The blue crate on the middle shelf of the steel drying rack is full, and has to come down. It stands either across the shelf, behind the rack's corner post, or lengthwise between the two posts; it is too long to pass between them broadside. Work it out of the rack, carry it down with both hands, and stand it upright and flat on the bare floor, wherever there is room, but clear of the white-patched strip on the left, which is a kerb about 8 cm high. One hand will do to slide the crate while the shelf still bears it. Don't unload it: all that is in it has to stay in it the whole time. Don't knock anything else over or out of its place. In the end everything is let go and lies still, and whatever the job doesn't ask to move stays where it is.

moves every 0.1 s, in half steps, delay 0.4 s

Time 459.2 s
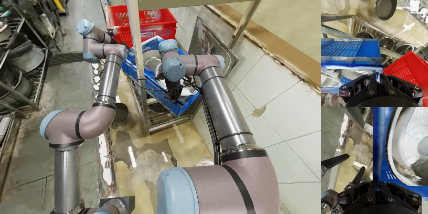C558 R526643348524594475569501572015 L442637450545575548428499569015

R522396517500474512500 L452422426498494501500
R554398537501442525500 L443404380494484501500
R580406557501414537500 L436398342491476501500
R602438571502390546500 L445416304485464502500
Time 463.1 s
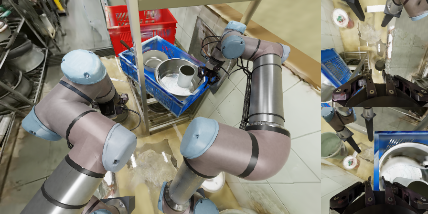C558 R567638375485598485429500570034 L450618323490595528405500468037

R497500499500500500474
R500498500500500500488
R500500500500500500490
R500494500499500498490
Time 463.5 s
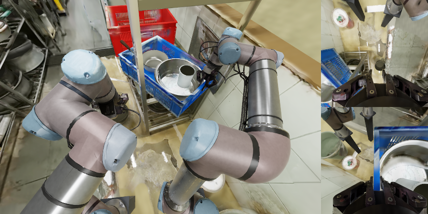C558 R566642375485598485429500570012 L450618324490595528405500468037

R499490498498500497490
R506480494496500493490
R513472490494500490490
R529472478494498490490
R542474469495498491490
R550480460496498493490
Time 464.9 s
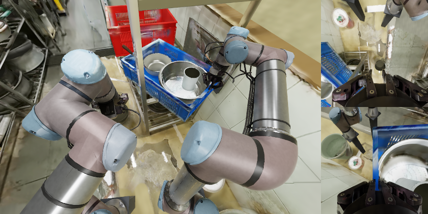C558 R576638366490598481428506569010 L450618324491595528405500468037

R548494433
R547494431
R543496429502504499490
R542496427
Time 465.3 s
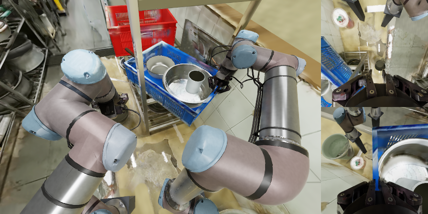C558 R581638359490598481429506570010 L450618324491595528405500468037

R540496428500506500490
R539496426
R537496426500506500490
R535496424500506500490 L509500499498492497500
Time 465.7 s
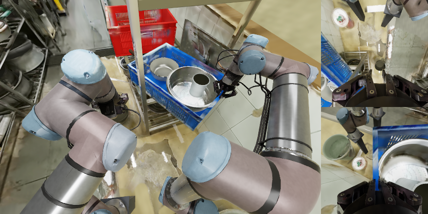C558 R586638351490598482430506571010 L450618324491595528405500468037

R534496425502506499490 L519500500497486495500
R533496423502506499490 L545502505494466487500
R533496423501506497490 L571502508493448481500
R530496423 L608504516489424471500
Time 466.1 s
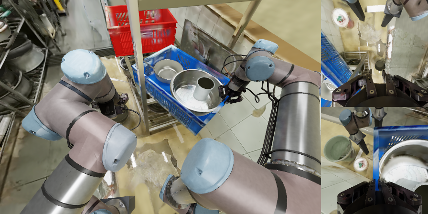C558 R591638343489598482431506572010 L450618324491595528405500468037

R530496423499506498490 L638506523485404464500
R527496422 L666508534482390459500
R527496422500506500490 L685510541482380455500
R527496422500506500490 L696510551480380456500
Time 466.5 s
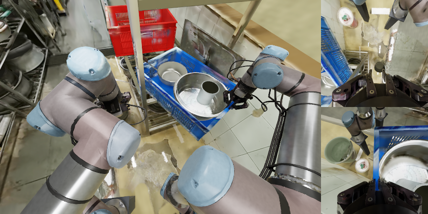C558 R595638334489598482433506574010 L455618324492596525410504457037

R526498420500506500490 L701512559481382458500
R524498422502506499490 L701512571483392461500
R523498420502506499490 L701514578484400463500
R523498420502506499490 L697516590486410466500
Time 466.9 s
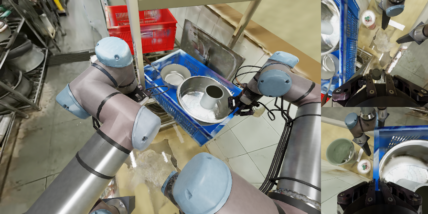C558 R598638325488598482435506576010 L473619327499599517438513422037

R524496422500506500490 L694518597487418468500
R524496422500506500490 L686518608488422470500
R524496422500506500490 L681520619488426472500
R522498421500506500490 L666522635489428474500
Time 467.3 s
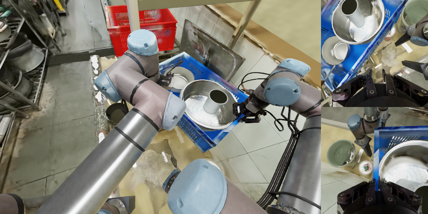C558 R601638314488598483437506578010 L500621337511599512487513402037

R522498421 L651522649489430474500
R522498421500506500490 L604524669490436476500
R522496421 L564526684491442477500
R524496422500506500490 L519526691494454483500
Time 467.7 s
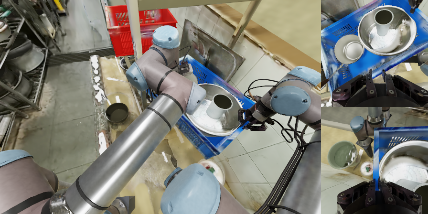C558 R604638306487598483439506579010 L519622348518598512517508402037

R524496422 L488528691494462487500
R526496423499506498490 L473526669496474490500
R526496423 L465526649496482493500
R522498433 L469522613498488497500
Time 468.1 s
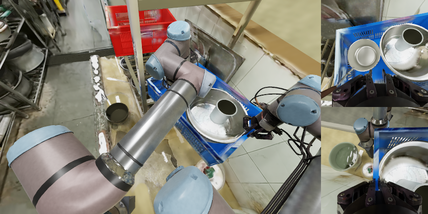C558 R606638297487598484441506581010 L534625367525596513543501410037

R519498444 L473520585498492497500
R514498461 L481514554
R509496476 L489510532
R503496486 L494508518
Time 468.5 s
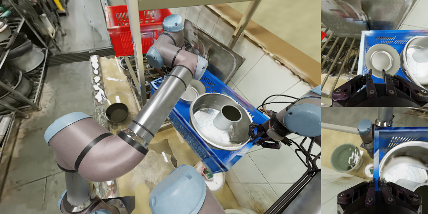C558 R609638287487598484443506582010 L532627388527595515555497416037

R502496492 L496506509
R501496494 L497504507
R501496497 L498504504
L499504503
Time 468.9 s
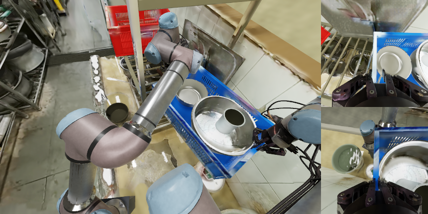C558 R611638282487598484444506582010 L529629396528595515557496418036

hold
hold
hold
hold
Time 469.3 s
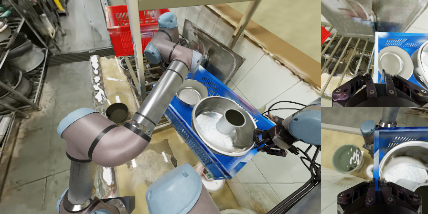C558 R611638282487598483444506582010 L529629397528595515557496418036

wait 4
L504514502501502502495
L510530505501502502495
L518558510501502502492
L526580515501502502492
L525582513501500502490
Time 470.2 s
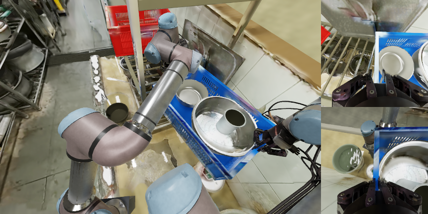C558 R611637281487598483443506582010 L529629397528595515557496418036

L522574512501500502490
L517554508500500500480
L510536505500500500480
L507520503500500500477
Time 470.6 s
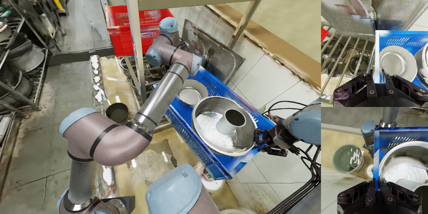C558 R611637281487598483443507582010 L530635398528595515556497417030

L504510500500500500478
L501506502500500500490
L499506498498500501490
L499502498498500501490
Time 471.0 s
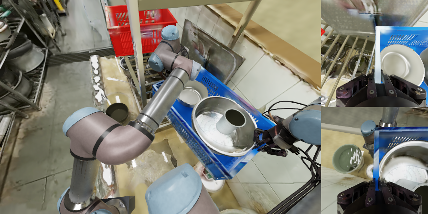C558 R611637282487598484443506582010 L533642399528595516556497417010

R501500497501500502490 L499500498
R501496497 L499492498501500502490
R501494497 L499484498
R501490497504500502490 L500476500504500502490
R501488497 L500468500
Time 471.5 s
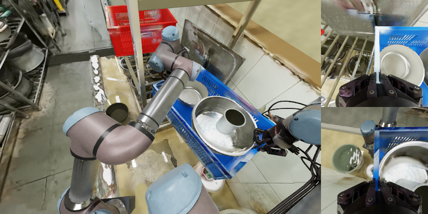C558 R611637282487598484443506582010 L533642399528595516556497417010

R502486499 L501464502
R502486499504500502490 L501462502506500501490
R500488500 L499468503
R500492500 L499474503
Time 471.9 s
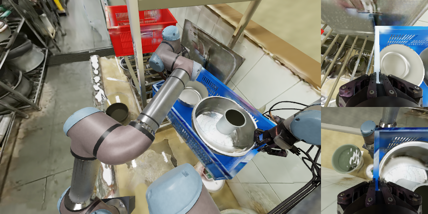C558 R611637281486598484443505582010 L533641399527595515556498417010

R500494500 L499480503
R500496500 L498482501
L498484501
L498484501
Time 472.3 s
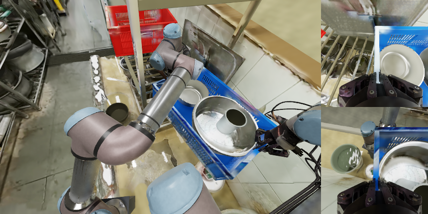C558 R611636281485598486443504582009 L533639399526595516556499417010

L498484501
L498484501
L498484501
L498484501
L498484501
L498484501
L498484501
L498484501
R504492491 L502480492
R508488483 L504476483
R518476465502498499490 L503464458502496499490
R528464450501494497490 L501454436502492499490
R534448441501488497490 L480438407502486499490
R538436439499480498490 L459426384503480498490
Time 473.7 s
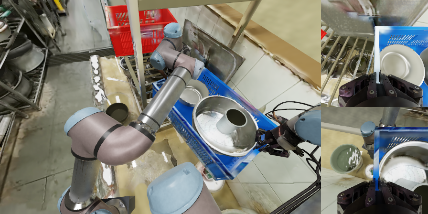C558 R612635281485598486443503582009 L533638398526595516556499417010

R535430450499474498490 L432420370504472500490
R534428463500468500490 L410418365504468500490
R527432486500464500490 L389424366504462500490
R521438504500460500490 L377428369502460499490
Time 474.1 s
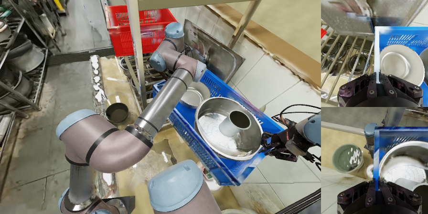C558 R615632276485598486441503581009 L533635391525595517558499419010

R513444529500456500490 L365436372502456499490
R507450550500452500490 L357444374502452499490
R505460577500448500490 L351452376502448499490
R501466598500444500490 L349460372503444498490
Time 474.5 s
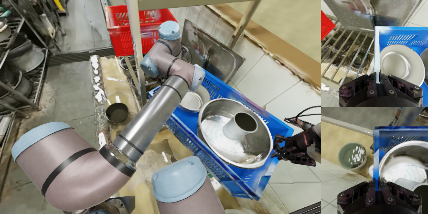C558 R619623271488598484430503572009 L522625374522595521569500428010

R512478626500438500490 L359470359503438498490
R523486648500430500490 L370480343502430499490
R543500661500426500490 L408494324502426499490
R559510668502424499490 L443506312502424499490
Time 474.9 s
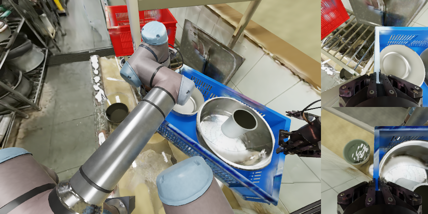C558 R620618276491598482419503559009 L507620360518595524581500441010

R545518660503428501490 L463516314502428499490
R528524649503432501490 L472520320503434498490
R485524632501440502490 L452522342503442498490
R446524618501448502490 L433520360503450498490
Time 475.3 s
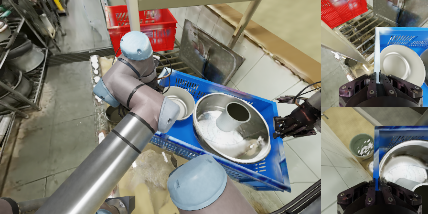C558 R623616292496598480406504534009 L491618342510595529594501466010

R410524598500456500490 L409520387502458499490
R385522585500464500490 L393520406502464499490
R367526570500470500490 L379524422502470499490
R355530559500474500490 L369526433502474499490
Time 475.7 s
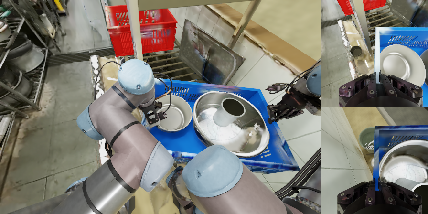C558 R627619310502598480400503506009 L486621320501595531600501494010

R344536549502478499490 L360536441502478499490
R338544541502480499490 L354544446502480499490
R335562529502484499490 L350562451502484499490
R334574520502486499490 L348576455502488499490
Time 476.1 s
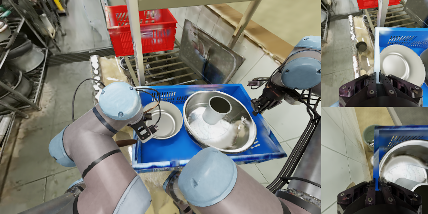C558 R615622321505598480401503490009 L474623308496595531599501510010

R342598506502490499490 L354598461502492499490
R351618495502494499490 L359618465
R365642480502498499490 L370640472
R380660468503502501490 L379658478502502499490
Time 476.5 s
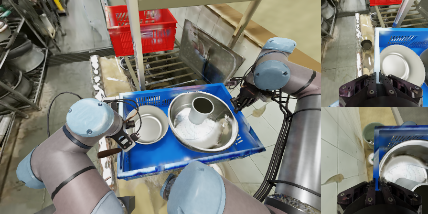C558 R596628326507598480402503481009 L457629301494595531598501519010

R396676456501506502490 L391674487502506499490
R409686448501510502490 L401684493502508499490
R422690442500512500490 L414688501502512499490
R433692438502514499490 L424692507500514500490
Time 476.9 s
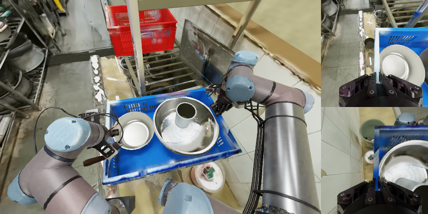C558 R579642326508598481402503478009 L440643297493595530598500521010

R441690435502516499490 L433690513500516500490
R447688434502518499490 L439688519502518499490
R451694432502520499490 L442694528502520499490
R453702428501522502490 L446702534502522499490
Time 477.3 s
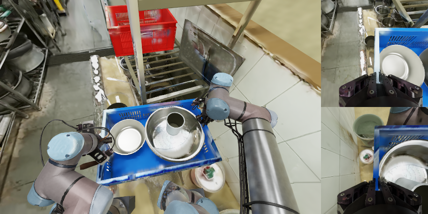C558 R567664320507598480402503482009 L428665296494595531598500518010

R458716427501524502490 L451712542503524501490
R459724426501526502490 L456722546503524501490
R470732432500524500490 L470728547503524501490
R480736437500522500490 L481734545502522499490
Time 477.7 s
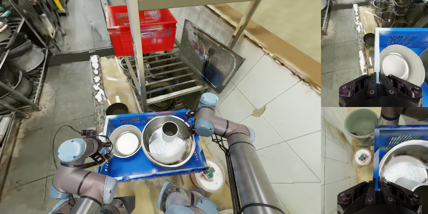C558 R561687313506598480401504489009 L420689299497595531599500511010

R497738450500518500490 L499738536502518499490
R511740460500514500490 L514742527502514499490
R531738474500508500490 L532742513503508501490
R545736486 L546740502501502502490
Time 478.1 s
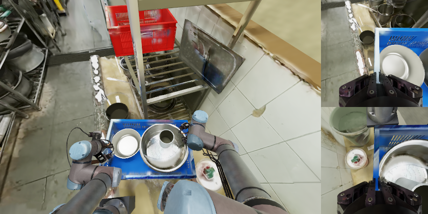C558 R556718304503598480400503500009 L415719306500595531600500499010

R560736498502498499490 L560738487501496502490
R571736508502494499490 L566736478501492502490
R573736516502492499490 L570736473501490502490
R574738520500490500490 L570736469502490499490
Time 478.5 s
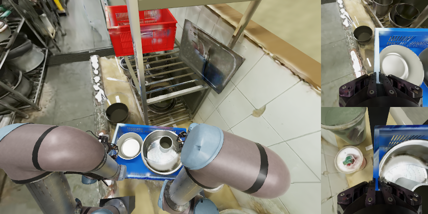C558 R558747300502598480400503505009 L417748309502595531600500494010

R565730518500490500490 L562726471502490499490
R555720518500492500490 L553718475502492499490
R541694513500494500490 L538690481502494499490
R529670508 L526666489
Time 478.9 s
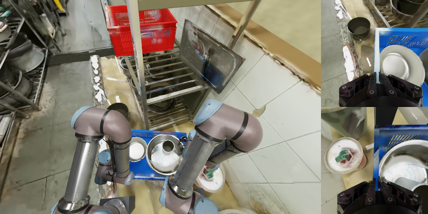C558 R567775301502598480400503503009 L426777307501595531600500497010

R518630506 L516628495
R511598503 L509596499
R506562501 L504560502
R504536502 L501534502
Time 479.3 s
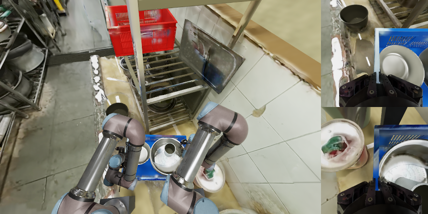C558 R573798303503598480400503500009 L431800304501595531600500500010

R503518501 L499518503
R501510502 L499508503
R501504502 L499504503
hold
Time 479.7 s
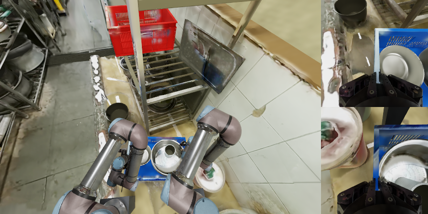C558 R574811303503598480400503499009 L433812304501595531600499500010

hold
hold
hold
R501506502 L500504500
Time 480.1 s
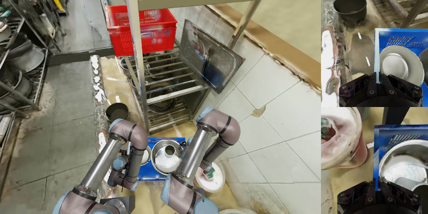C558 R574813303503598480400503499009 L433814304501595531600499500010

R501512502 L500510500
R501522502 L500520500
R500532500 L500528500
R500534500 L498530501
R500536500 L498530501
R500530500 L498526501
R501526502 L499522498
R500518500 L499516498
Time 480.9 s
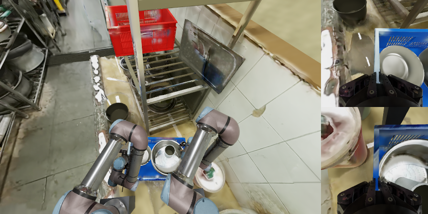C558 R574815304503598480400503499009 L433816304500595532600499500010

R501512502 L499510498
R500500500 L500500500
R500500500 L500500500500500500490
L500490500
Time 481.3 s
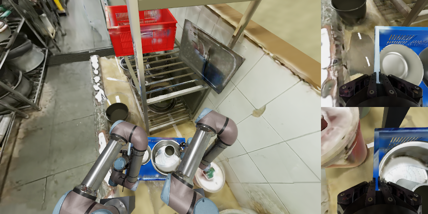C558 R574819304503598480400503499009 L433819304501595532600499500010

L500490500
R500496500500500500527 L500490500500500500527
R500496500500500500527 L501488502500500500527
R500494500500500500527 L499488503500500500527
R500492500500500500527 L500488504500500500527
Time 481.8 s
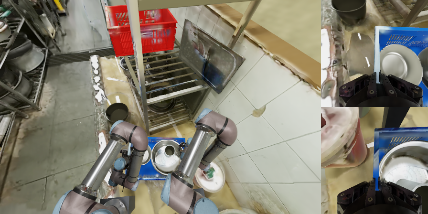C558 R575820304503598480400503499010 L433819304501595532600499500010

R497486499500500500516 L501486502500500500516
R497480499 L500480500
R497460499 L500462500
R497444499 L500444500
